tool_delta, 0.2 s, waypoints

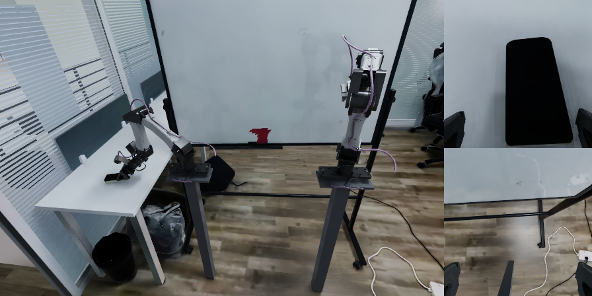R 594 428 1046, 10 86 50, 98 0 -20, 90. L -665 789 1058, -82 55 -15, -12 9 99, 88. Camera 833, -5 53 85, 100 9 0

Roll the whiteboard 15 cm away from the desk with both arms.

R500520522501511497500 L551516458484507499501
